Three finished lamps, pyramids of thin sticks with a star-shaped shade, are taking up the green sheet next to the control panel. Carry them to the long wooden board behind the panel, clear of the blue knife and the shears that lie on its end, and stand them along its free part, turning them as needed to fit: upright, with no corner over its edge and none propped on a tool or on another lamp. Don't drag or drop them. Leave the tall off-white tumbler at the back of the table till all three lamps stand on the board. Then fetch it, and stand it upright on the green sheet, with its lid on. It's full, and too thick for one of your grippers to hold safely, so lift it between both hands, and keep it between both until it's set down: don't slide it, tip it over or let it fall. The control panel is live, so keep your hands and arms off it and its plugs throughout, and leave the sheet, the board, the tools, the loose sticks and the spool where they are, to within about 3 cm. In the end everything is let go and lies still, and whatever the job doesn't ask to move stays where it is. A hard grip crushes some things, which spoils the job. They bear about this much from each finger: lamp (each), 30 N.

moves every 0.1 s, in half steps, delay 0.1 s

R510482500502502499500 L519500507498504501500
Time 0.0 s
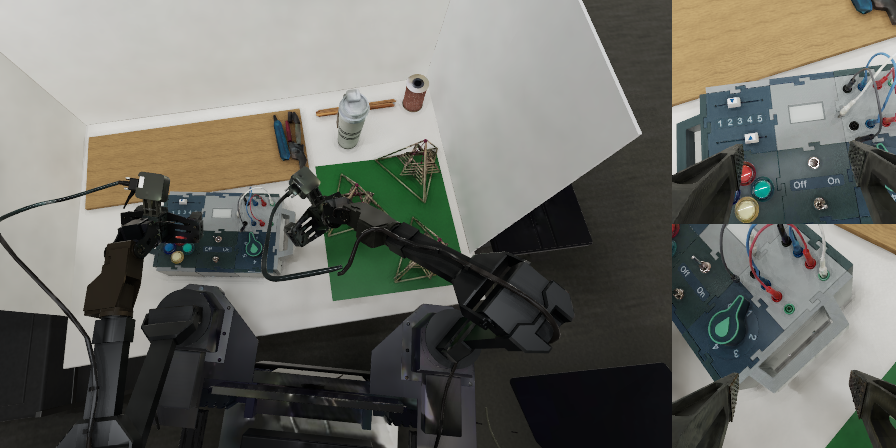C572 R480702311443580522568530567068 L415688320504580560599504488068

R523466499504506499500 L538498515496508501500
R546424499509510498500 L582496530494518502500
R564392499512514498500 L608490543491524505500
R581366500516516497500 L632492549492532506500
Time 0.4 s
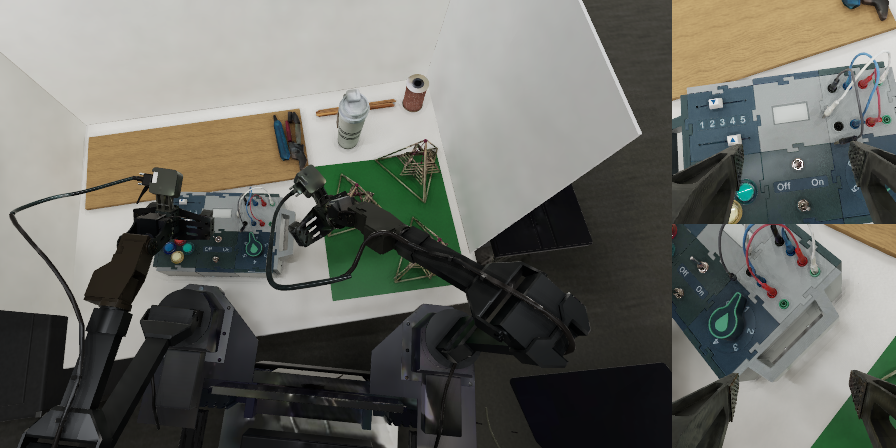C572 R488690309446580528572526564068 L429689324509584554598502479068

R596358503517520496500 L637492550492532506500
R603352503519522495500 L639496546492530506500
R605348504519522495500 L642496543491528505500
R608348504519522495500 L646500538491530505500
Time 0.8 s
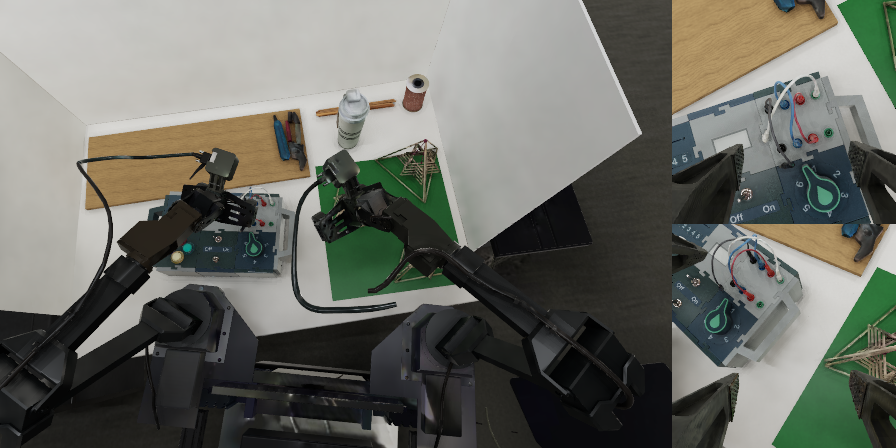C572 R502670308452579539579519558068 L450691331514588546593504464068

R610350505519522495500 L647502534491530502500
R615354504517522496500 L651504528490528500500
R615358504517524496500 L651506523490528500500
R619360503517524496500 L651508515490530500500
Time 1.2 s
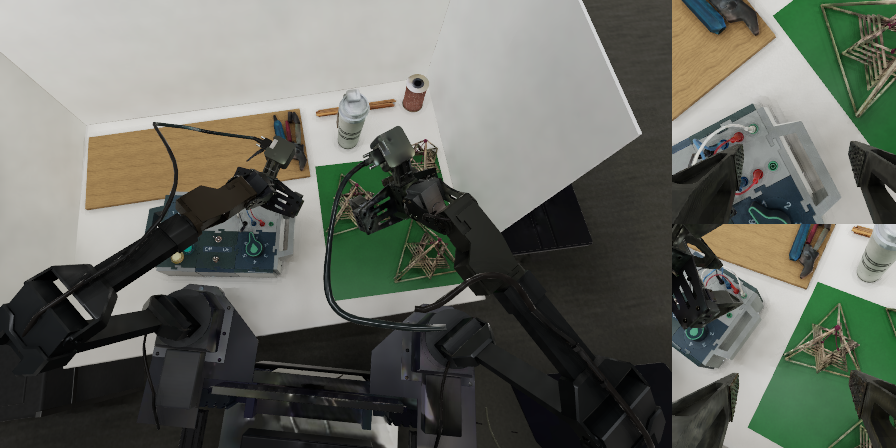C572 R523643308462575554588510547068 L478695336519592534585502447068

R618362501516522494500 L648512510490530500500
R614368499515522496500 L633508507492526499500
R608374499513522497500 L616504502493522498500
R588392500513518497500 L587498501496516498500
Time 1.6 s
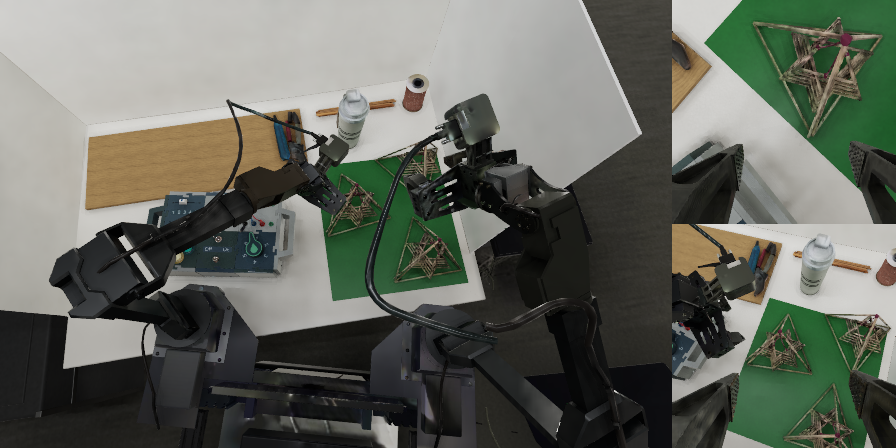C572 R540624308471572563592504538068 L497700337521594525577500436068

R575410500510514497500 L562492500499512498500
R551436502507510499500 L540482501502506496500
R536456506503508500500 L523478499503504495500
R518476509 L514478501503502495500
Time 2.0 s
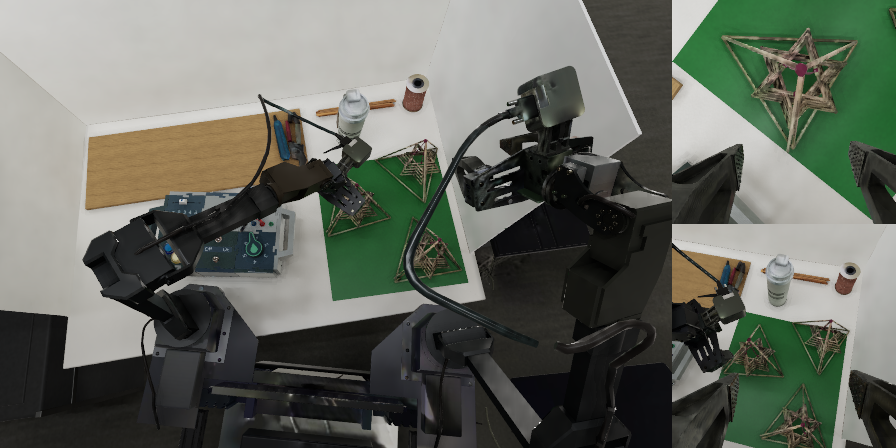C572 R551612307477569569595501531068 L503702337521595522574499433068

R508488509 L511478501505502496500
R501496507 L513476503506502495500
R501498507 L513474503506502495500
R502496509 L510480500
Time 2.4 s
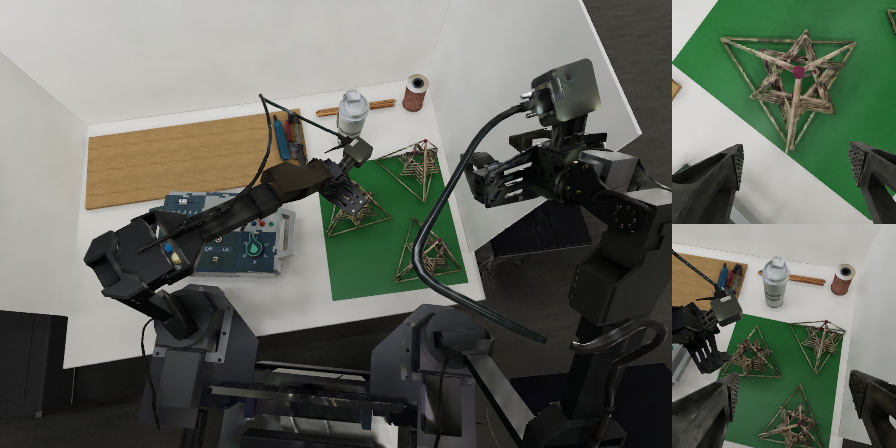C572 R552611307477569569595501531068 L504701337522595522574499432068

R501496507 L506482501
R501498507 L503486500
L503488503
L501494502
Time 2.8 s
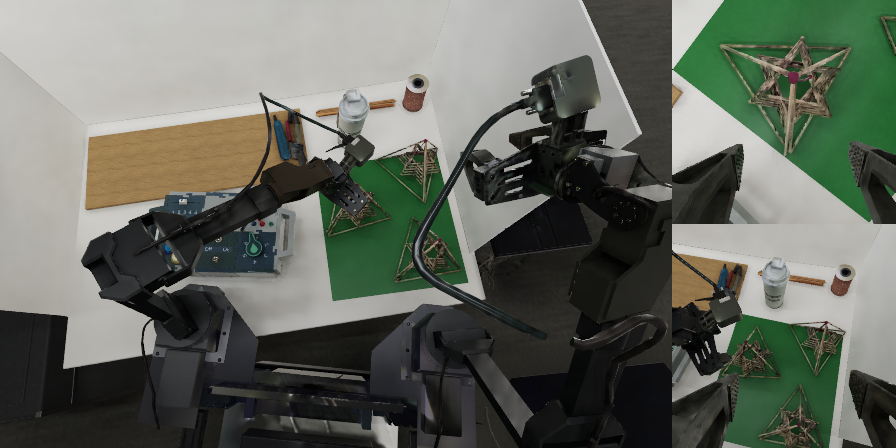C572 R552611308477569569595501531068 L505699337523594524573499432068

hold
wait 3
L504520505498500501494
L508536509500500500494
L516568516498500501487
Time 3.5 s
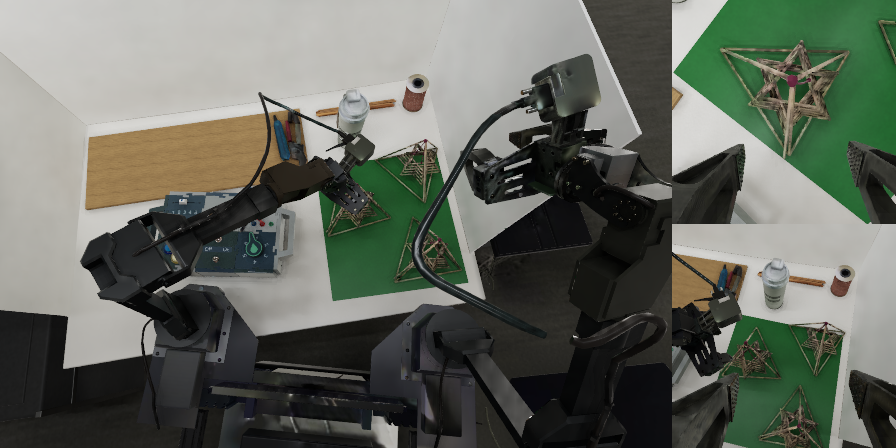C572 R552611308477569569595501531068 L507701338525594525573498432061

L518594522497498503487
L512594521498498504487
L511582519497498503487
L503562513497500503487
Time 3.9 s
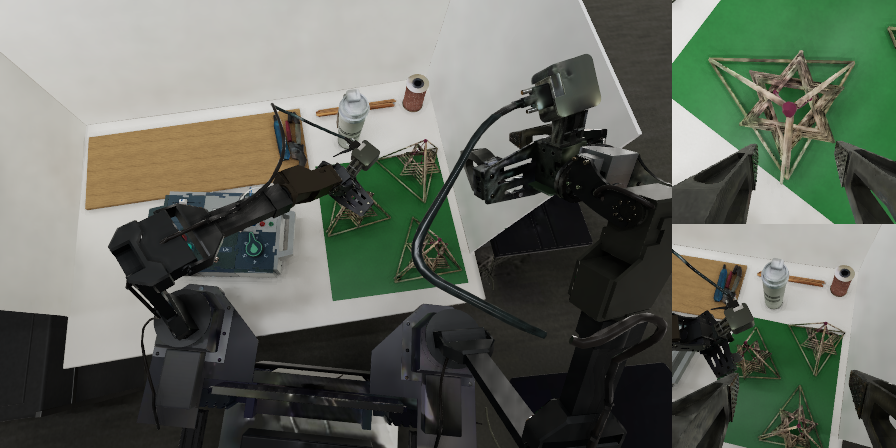C572 R552611308477569569595501531068 L510712340525594524573498432044

L499550511497500503489
L496532511498498501487
L494522508500500503487
L493516504498500504487
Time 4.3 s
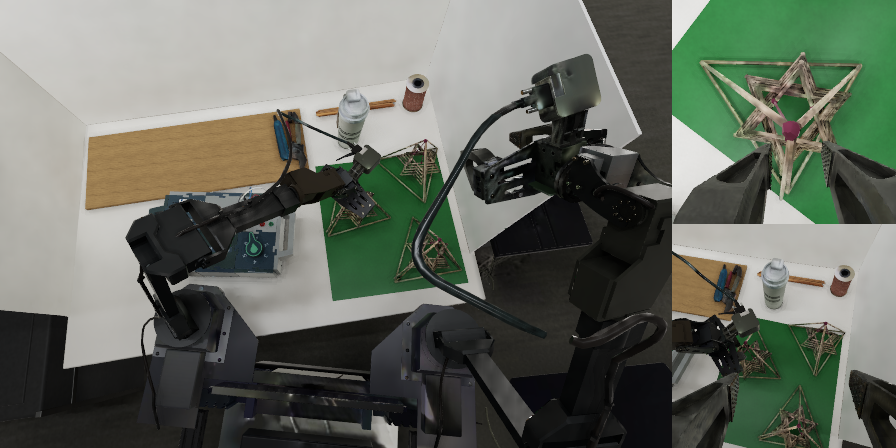C572 R552611308477569569595501531068 L511717341525594524573498432026

L493512504498498504487
L493514504498498504488
L491514502497498503490
L494510502498500501492
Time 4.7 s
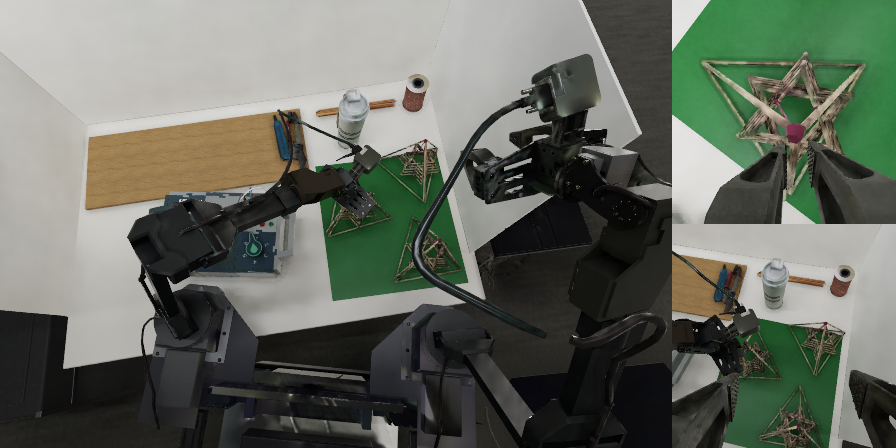C572 R552611308477569569595501531068 L511718342524594524574498432006

L496506501498500501495
L496506501498500501495
L496504501500500500495
L496504501500500500495
L496490501498500501504
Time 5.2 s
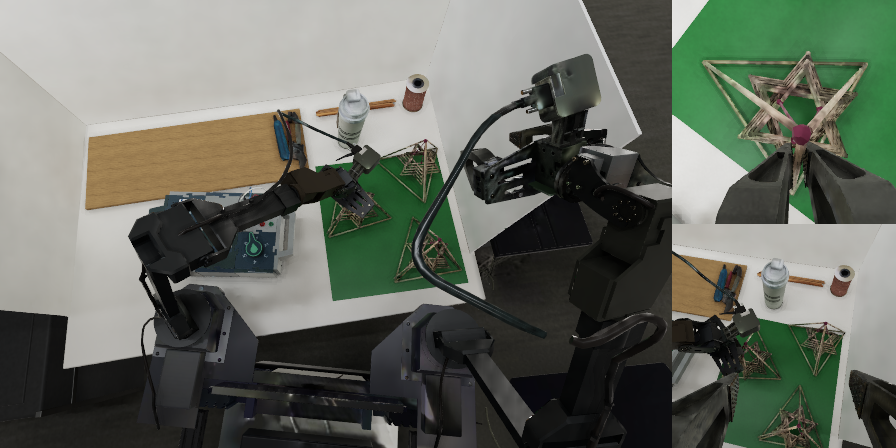C572 R552611308477569569595501531068 L511718342524594524574498432005

L496476501
L497454500
L503430500
L507406502
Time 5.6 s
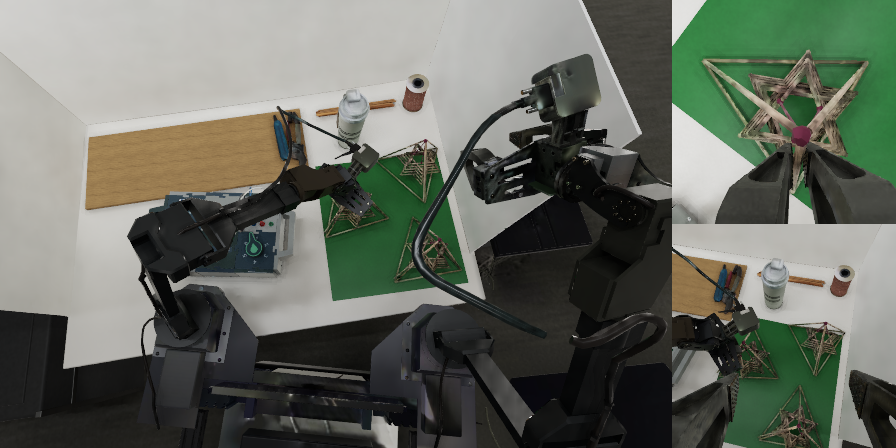C572 R552611308477569569595501531068 L509714342521595521574499433005

L511392501505500493500
L510402500503500495500
L508414501503500495500
L509440498503502495500
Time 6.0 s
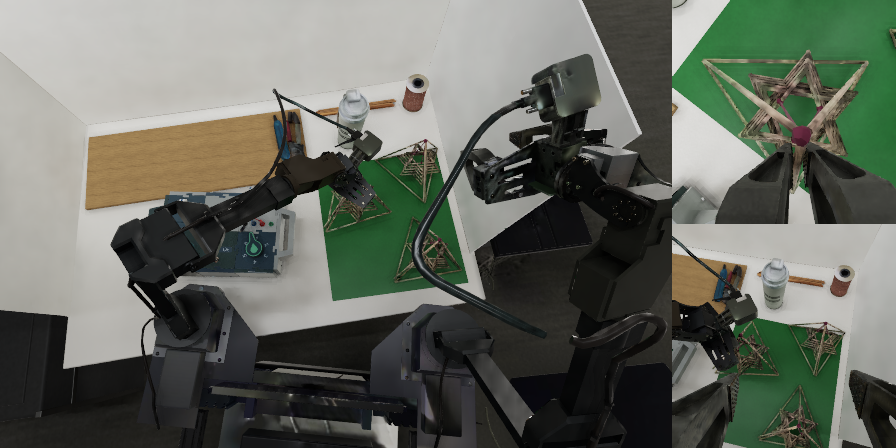C572 R552611308477569569595501531068 L509703342521595522574499433005

L509458498503502495500
L509470498505502496500
L509474498505500496500
L509476498505502496500
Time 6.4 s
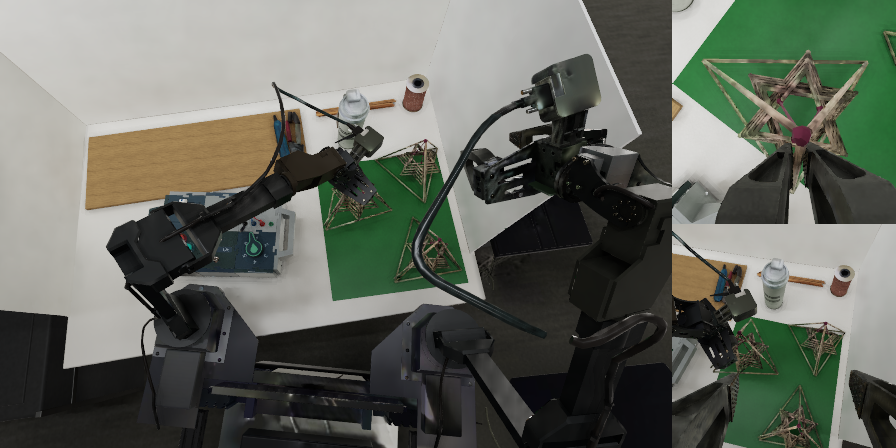C572 R552611308477569569595501531068 L509701342521595522574499433005

L510474500503502495500
L507478499
L506486498
L502496496
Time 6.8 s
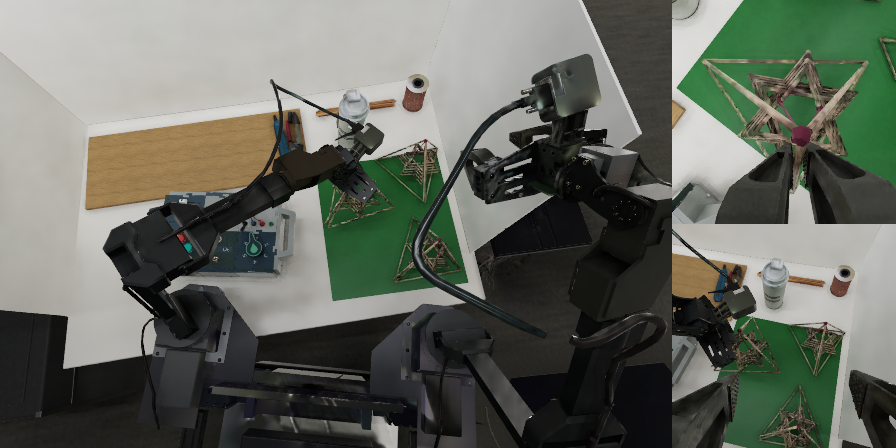C572 R552611308477569569595501531068 L510698343523595523574498433005

L502498496
L503498497
hold
hold
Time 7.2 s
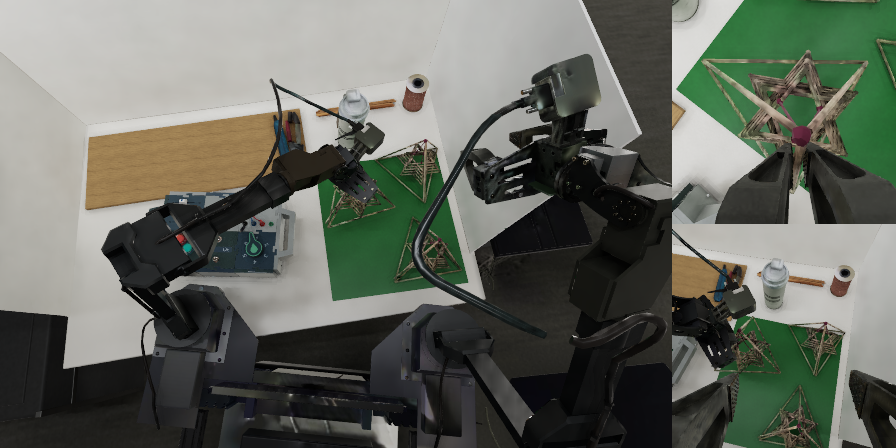C572 R552611308477569569595501531068 L510697342524594523574498432005

hold
L496484501
L491464502500498500500
L478422505
L471394509502496499500
L447372518502492499500
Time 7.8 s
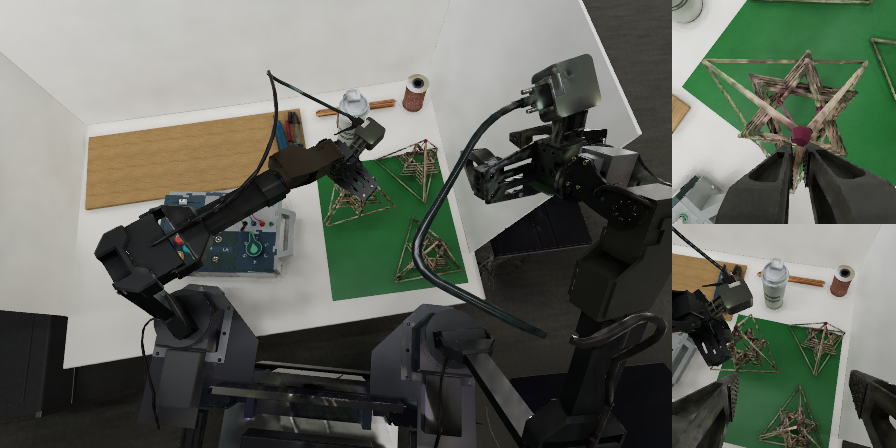C572 R552611308477569569595501531068 L508687342524594523573498432005

L425366526500486500500
L390390534500480500500
L369414539500478500500
L348452546498474501500
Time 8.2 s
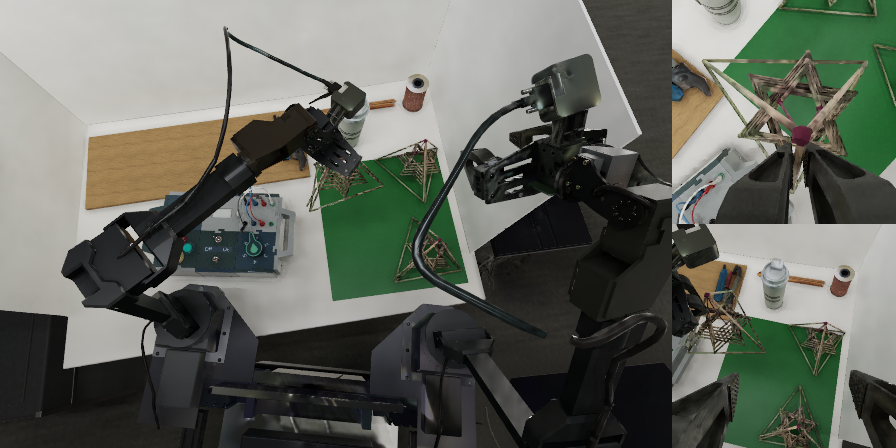C572 R552611308477569569595501531068 L493666346523594526578498438005

L341482543498472501500
L336506543497470503500
L337514539496470501500
L337518539494470502500
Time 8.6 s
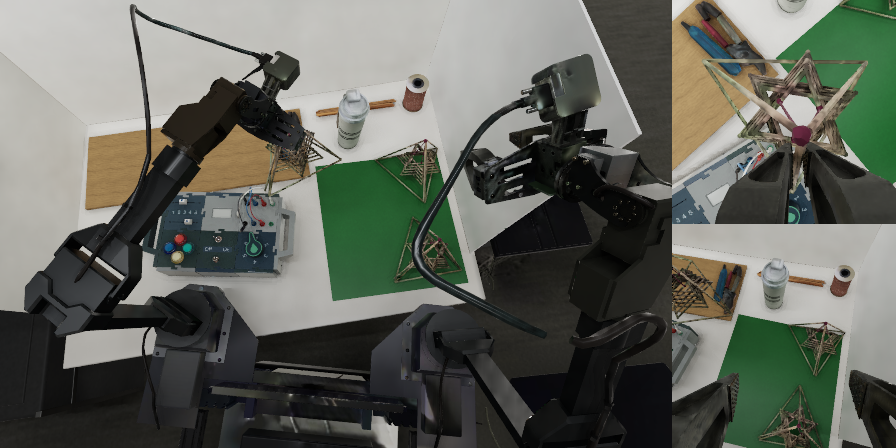C572 R552611308477569569595501531068 L461661354518593531588498453005

L337518539496470501500
L336520537494470502500
L337518539496470501500
L337520539494468499500
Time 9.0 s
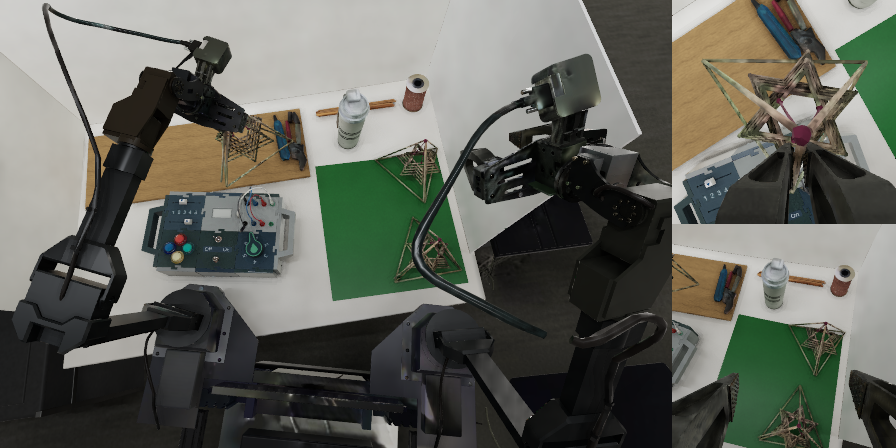C572 R552611308477569569595501531068 L437661360513593534594499466005

L339518538494470499500
L339520540493470498500
L340518542493470498500
L338516543496470498500
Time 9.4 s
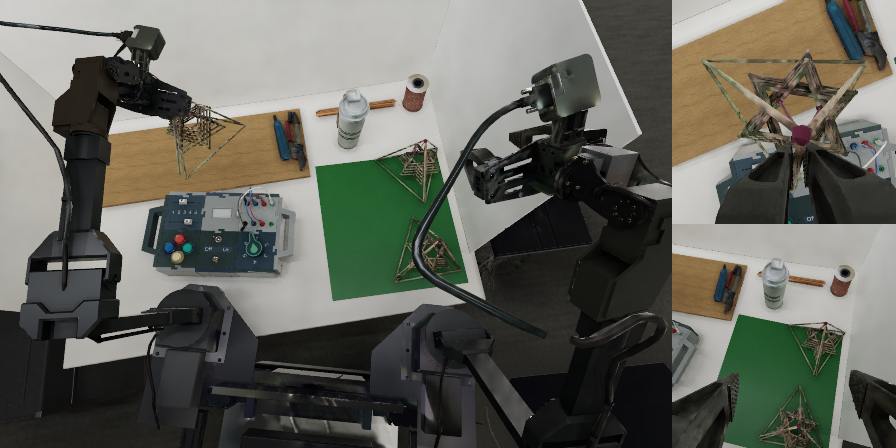C572 R552611308477569569595501531068 L409661366507594534598499483005

L338514543496470498500
L336514543496470498500
L336516540496470498500
L337528539497472497500
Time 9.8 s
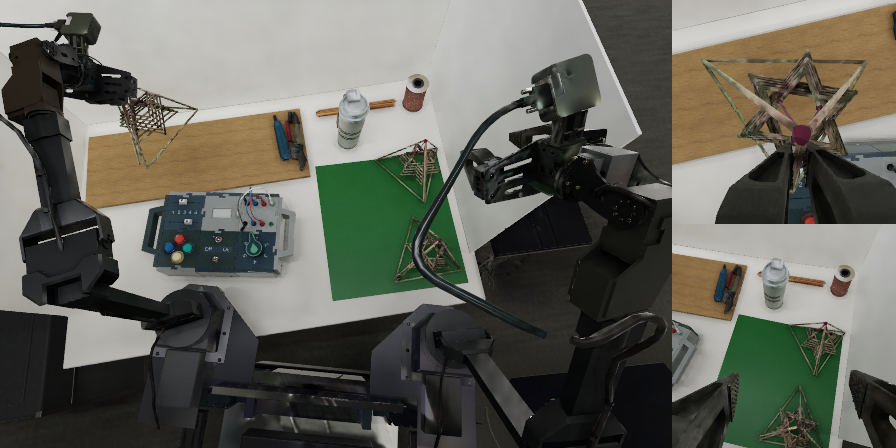C572 R552611308477569569595501531068 L381662373501594535600499500005

L339536538497472497500
L352572535497474497500
L368600532497476497500
L404626522499484498500
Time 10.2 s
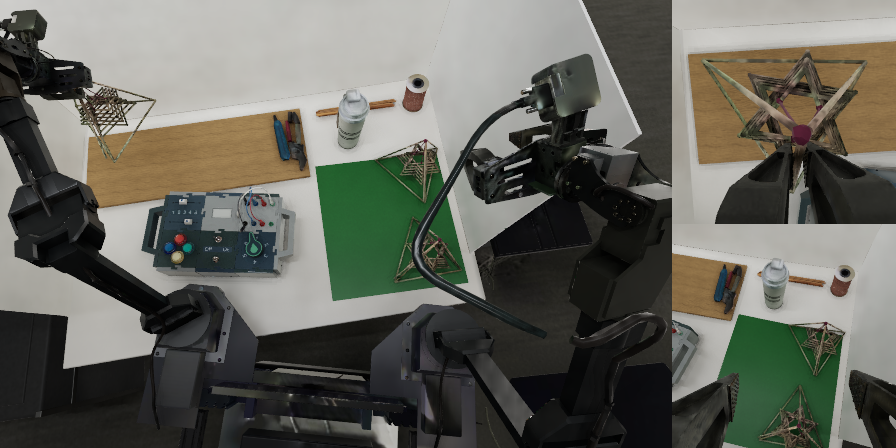C572 R552611308477569569595501531068 L355671378496594534599498515005

L435638515499488498500
L468632506497494497500
L485624497496496495500
L491594492496496495500
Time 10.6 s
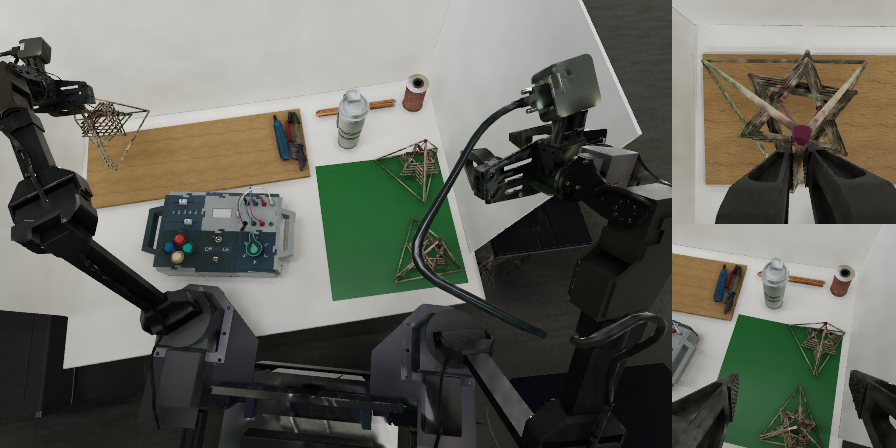C572 R552611308477569569595501531068 L348691381495594535598499518005

L492574491497496497500
L492546491
L494532489495496497500
L494524489495496497500
